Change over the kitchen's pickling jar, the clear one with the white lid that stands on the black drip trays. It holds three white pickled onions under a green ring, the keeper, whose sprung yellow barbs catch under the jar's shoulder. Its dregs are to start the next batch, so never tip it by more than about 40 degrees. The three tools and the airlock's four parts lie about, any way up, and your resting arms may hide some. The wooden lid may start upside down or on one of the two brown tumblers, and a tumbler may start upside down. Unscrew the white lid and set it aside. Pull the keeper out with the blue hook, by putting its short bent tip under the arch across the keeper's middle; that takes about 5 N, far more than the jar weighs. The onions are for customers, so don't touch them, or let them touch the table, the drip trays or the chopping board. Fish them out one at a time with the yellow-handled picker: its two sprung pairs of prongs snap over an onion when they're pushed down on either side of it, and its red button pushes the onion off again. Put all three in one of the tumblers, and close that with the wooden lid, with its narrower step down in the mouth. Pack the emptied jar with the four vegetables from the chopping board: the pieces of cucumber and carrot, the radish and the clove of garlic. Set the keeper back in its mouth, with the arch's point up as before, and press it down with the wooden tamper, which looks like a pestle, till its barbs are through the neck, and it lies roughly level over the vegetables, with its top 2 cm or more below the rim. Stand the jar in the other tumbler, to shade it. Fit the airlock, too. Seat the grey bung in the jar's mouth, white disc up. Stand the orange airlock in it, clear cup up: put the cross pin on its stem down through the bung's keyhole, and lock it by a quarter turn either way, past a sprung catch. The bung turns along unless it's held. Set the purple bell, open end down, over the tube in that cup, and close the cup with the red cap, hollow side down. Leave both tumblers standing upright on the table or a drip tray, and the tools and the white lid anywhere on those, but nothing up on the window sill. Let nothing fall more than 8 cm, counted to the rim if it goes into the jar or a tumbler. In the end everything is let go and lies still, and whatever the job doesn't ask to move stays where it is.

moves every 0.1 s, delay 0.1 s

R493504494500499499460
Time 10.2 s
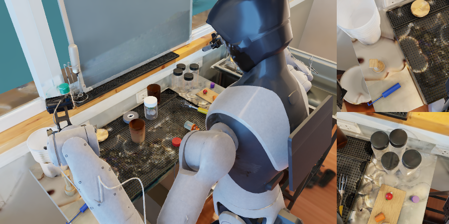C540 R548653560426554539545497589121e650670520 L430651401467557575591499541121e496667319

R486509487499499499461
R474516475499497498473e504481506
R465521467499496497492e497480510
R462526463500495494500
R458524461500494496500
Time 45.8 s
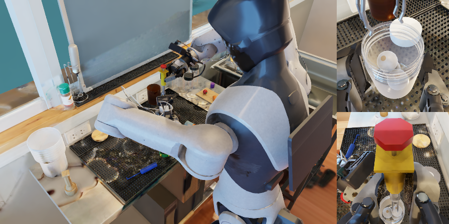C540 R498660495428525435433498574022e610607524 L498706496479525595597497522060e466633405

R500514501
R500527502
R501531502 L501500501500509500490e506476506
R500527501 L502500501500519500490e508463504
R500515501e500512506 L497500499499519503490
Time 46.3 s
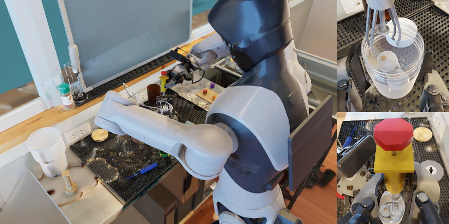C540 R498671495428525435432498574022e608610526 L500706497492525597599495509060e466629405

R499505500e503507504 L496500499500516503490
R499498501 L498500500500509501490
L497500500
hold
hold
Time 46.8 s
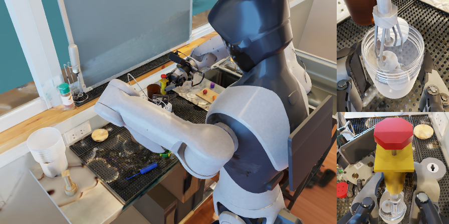C540 R498672496428525435432498574022e608614528 L499706496505525597600497495060e468621405

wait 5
R500506500
R500512500499501501490
R500516500
R501515499
R500512500
R499511500
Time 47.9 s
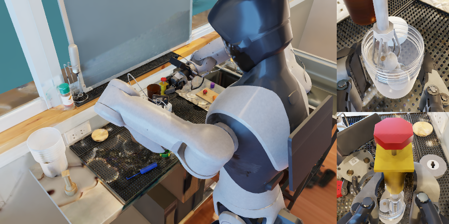C540 R498677496427524436433498575022e607616529 L499706496505525597600497495060e468621405

R499506500
R500502499
R501492498
R502483496
R503471496
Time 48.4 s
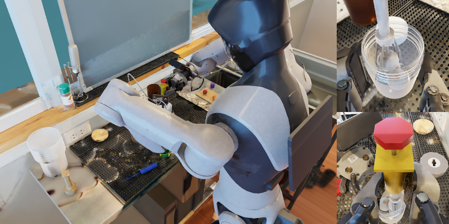C540 R498676496428524435433499574022e608616528 L499706496505525597600497495060e468621405

R504464496e519489496
R503459497e521490496 L500500500500500500524
R502455498 L500500500500500500524
R497469510501502501490 L500494493500496500521
R492484521501504501490 L501487485500493500505
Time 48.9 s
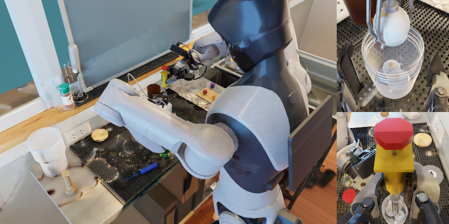C540 R499659496427524436434499575022e614611527 L498706496503525597600498497082e468620403

R485498539501507500490 L504477476500489500500
R481505552500510500490e492516508 L504469471500486500500
R479509559500511499490e490522510 L502464489499491499460
R478508558499511500490 L497461509499497499460
R480506550500510500490 L488453530500501500460
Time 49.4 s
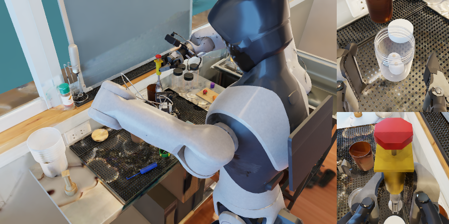C540 R489659520418524449447498585022e611615528 L499691489488527595599497513052e468613396

R483507541500508500490 L485450539499503500460
R489505528500505500490e491513504 L481445545500503502460
R492504519500503500490e495512504 L482446544499504502474e513475490
R496501508 L483448544499504501493e511482494
R498501503 L481447544500503501500
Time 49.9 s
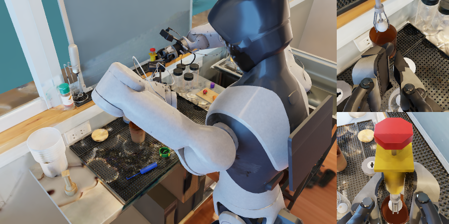C540 R484661534413524456454498589022e606620530 L491668509495532595600497506000e474599391

L484455538499503501500
L487461532
L490473522500501500500
L494482515500502500500
L496492507
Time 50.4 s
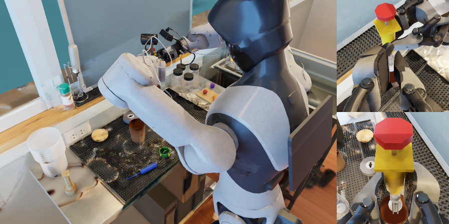C540 R484661533414524456454498589022e606620530 L486652523499533594600497502000e478594393

L498497503
hold
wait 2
R501511500
R501522500
R501534500
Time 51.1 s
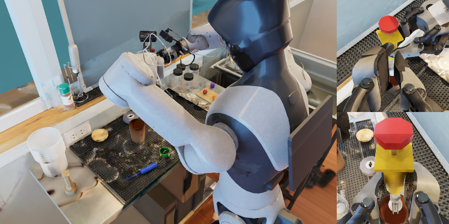C540 R484665533414524456454498589022e605622531 L485651524499533594600497502000e479594394

R501539501
R501533501e499521506 L500503510
R501524500e501518504 L501506520
R501510501 L501511530
R501504501 L501513535
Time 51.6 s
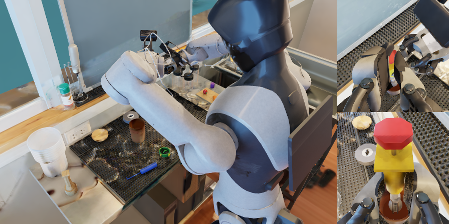C540 R484678533414525455454499589022e604629532 L485653531499533594600498502000e479596399

L500512530
L500510523
L499512511
L500514503
L500515500
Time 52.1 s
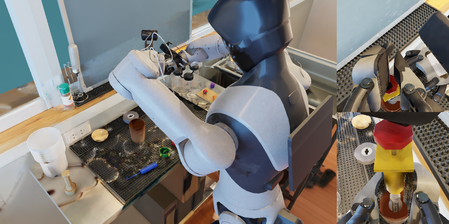C540 R484678533414524456454498589022e604630532 L485658540500533595600497501000e481601410

L499516500
L499513499
L499506499
L499491499
L499480499
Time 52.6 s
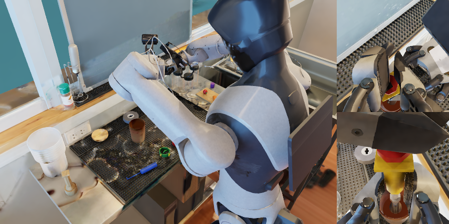C540 R484679533414524456454498589022e604630533 L486662540500533594600497501000e480602409

L499476485
L499479471
R500488501 L502491456501499500540
R500475501 L505499448503498500540e484495456
R500460499 L514519448505498500540e480508465
